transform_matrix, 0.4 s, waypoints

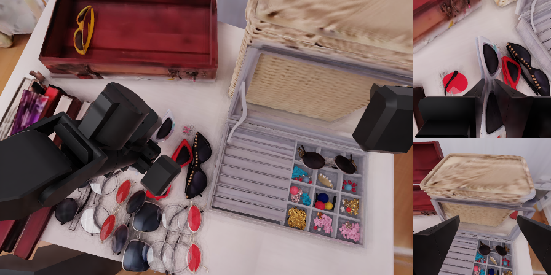R 357 -298 298, 79 1 -61, 1 -100 0, 86. L 327 42 72, 40 -29 -87, -58 -81 0, 11. Camera 201 -49 557, 29 -4 -96, 9 -99 7
right matrix: 0.610 0.012 0.792 0.357 0.008 -1.000 0.009 -0.298 0.793 0.001 -0.610 0.298; gripper: 0.086
left matrix: 0.705 -0.584 0.402 0.327 -0.508 -0.812 -0.288 0.042 0.495 -0.001 -0.869 0.072; gripper: 0.011

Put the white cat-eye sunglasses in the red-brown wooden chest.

right matrix: 0.611 0.013 0.792 0.357 0.008 -1.000 0.009 -0.298 0.792 0.001 -0.611 0.298
left matrix: 0.787 -0.418 0.454 0.352 -0.364 -0.909 -0.205 0.068 0.498 -0.004 -0.867 0.106; gripper: 0.000
